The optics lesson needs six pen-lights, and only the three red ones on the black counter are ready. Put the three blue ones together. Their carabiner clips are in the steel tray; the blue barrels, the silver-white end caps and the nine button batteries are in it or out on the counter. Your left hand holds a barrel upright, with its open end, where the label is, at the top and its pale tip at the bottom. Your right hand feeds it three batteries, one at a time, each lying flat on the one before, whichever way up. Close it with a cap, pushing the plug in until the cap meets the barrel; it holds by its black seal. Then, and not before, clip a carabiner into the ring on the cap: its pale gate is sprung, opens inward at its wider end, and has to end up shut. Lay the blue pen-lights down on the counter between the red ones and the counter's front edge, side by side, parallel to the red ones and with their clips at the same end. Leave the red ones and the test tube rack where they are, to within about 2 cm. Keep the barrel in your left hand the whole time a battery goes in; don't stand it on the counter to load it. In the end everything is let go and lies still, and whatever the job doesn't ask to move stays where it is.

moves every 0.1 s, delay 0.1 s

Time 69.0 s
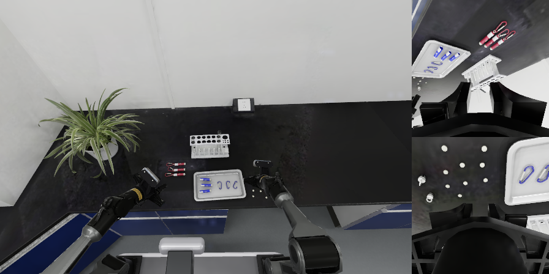C550 R555708352500587550400495508023 L447681339540566564430477567026

R497511525494501500500 L539504515494515502500
R498507521495501500500 L537503513495514502500
R498503518496501500500 L539505511495514501500
R498500516497501500500 L540506509495514501500
R498498514498501500500 L540506508495514500500
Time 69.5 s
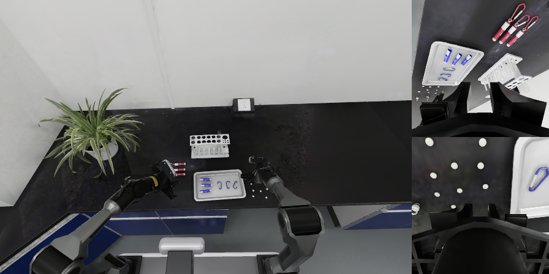C550 R554719359500592539400496509023 L459688346545573552444478580026

R499491510 L540507506495515500500
R499484507 L541507504495515499500
R499480506 L542508502495515499500
R499478505 L542508500495515498500
R499478505 L542508498495515498500
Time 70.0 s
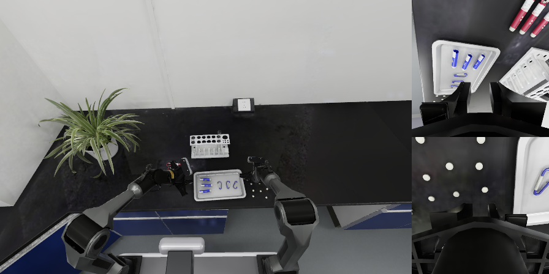C550 R554724362501594535401497510023 L474700352549580535464481591026

R499478505 L541506496495515497500
R500481504 L538503494496514497500
R500486502 L533498492496512496500
R500492501 L529493491497510495500
R500496501 L525489490497509495500
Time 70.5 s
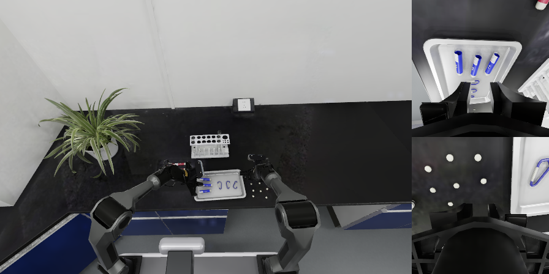C550 R554720363501593537401497510023 L486712354550583523480485597026

L520482490498506494500
L518479489497505494500
L517478489497505494500
L517478489498505494500
L517478488498505494500
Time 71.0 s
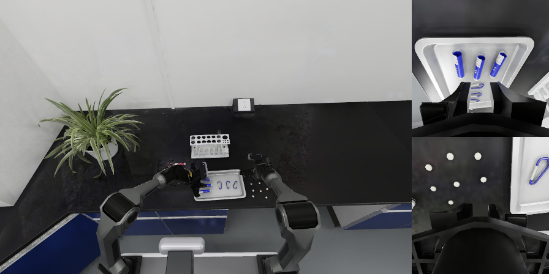C550 R554719363501593537401497510023 L490717354551584518487487598026

L517477489498505494500
L517477490498505494500
L517476490497505494500
L515474489497504494500
L513471488497503494500
